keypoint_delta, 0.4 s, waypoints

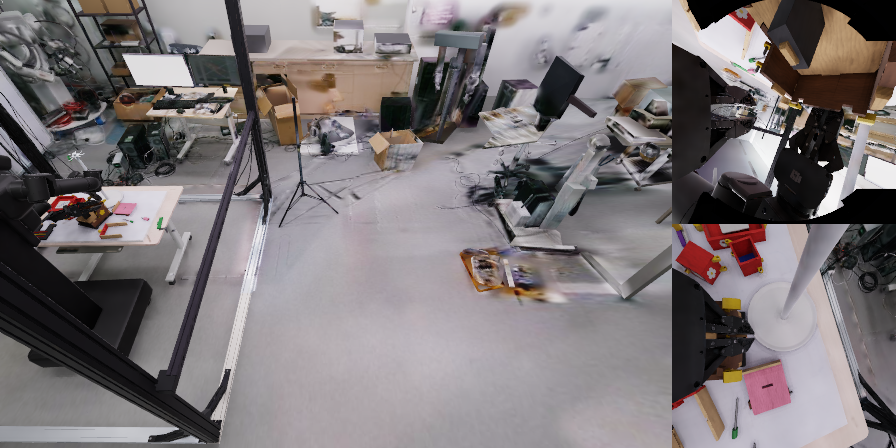R -1702 1611 1692, 6 97 23, 96 1 -29, 7. L -1618 1541 1576, 74 16 65, -11 -93 36, 24. Camera 1713, 0 74 67, 100 0 0

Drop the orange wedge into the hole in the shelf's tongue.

R500503499484500504516500494 L500500500500504499499496502
